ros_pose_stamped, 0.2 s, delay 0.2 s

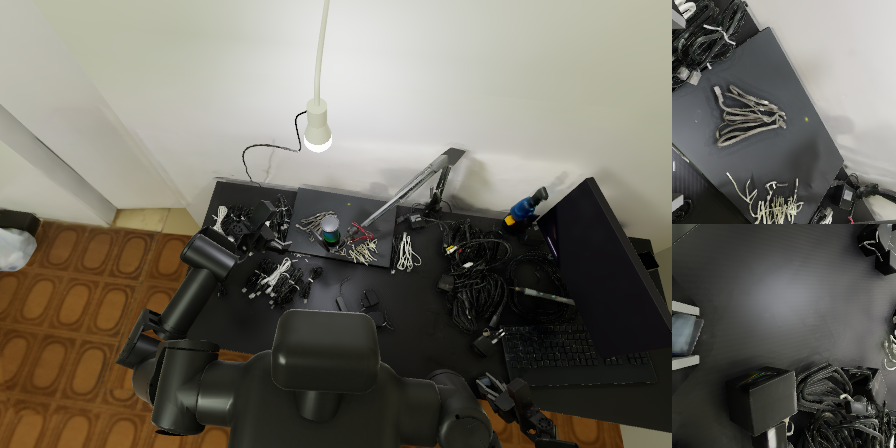R 93 -470 30, 57 42 -71, 60 -80 1, 31. L 463 173 156, 50 -50 -71, -71 -71 0, 107. Camera 4 -14 1261, 41 2 -91, 9 -100 2
right_pose: {position: {x: 0.0926, y: -0.4704, z: 0.0296}, orientation: {x: -0.877, y: -0.291, z: -0.364, w: 0.118}}
right_gripper: {position: 0.0309}
left_pose: {position: {x: 0.4628, y: 0.1734, z: 0.1564}, orientation: {x: 0.853, y: -0.355, z: 0.353, w: 0.146}}
left_gripper: {position: 0.1066}

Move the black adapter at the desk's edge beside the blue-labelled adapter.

right_pose: {position: {x: 0.0927, y: -0.4691, z: 0.0479}, orientation: {x: -0.877, y: -0.291, z: -0.364, w: 0.118}}
right_gripper: {position: 0.0000}
left_pose: {position: {x: 0.4629, y: 0.1734, z: 0.1565}, orientation: {x: 0.853, y: -0.355, z: 0.353, w: 0.146}}
left_gripper: {position: 0.1063}
